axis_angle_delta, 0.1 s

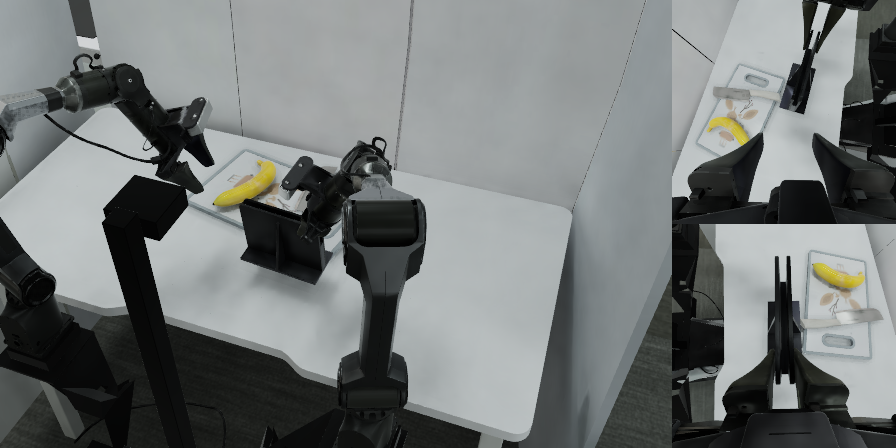R 274 -92 166, 13 51 -85, 99 -8 10, 20. L 280 114 225, 18 -47 -86, -97 -20 -9, 64. Camera -589 -472 1029, 69 26 -67, 35 -94 0

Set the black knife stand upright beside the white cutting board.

right position: -0.2 2.1 0.7; rotation: 0.03 -0.31 0.95 4.6; gripper: 0.0
left position: -0.9 -1.1 0.4; rotation: -0.09 -0.06 -0.99 4.7; gripper: 6.4
